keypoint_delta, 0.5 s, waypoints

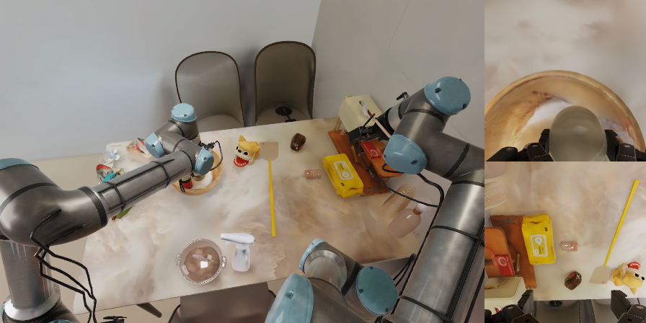R 372 589 557, -8 88 46, -99 -1 -14, 88. L -188 881 664, 0 100 0, -58 1 -81, 62. Camera 1020, 0 78 62, 100 0 0

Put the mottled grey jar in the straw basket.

L500542500523499532476500467
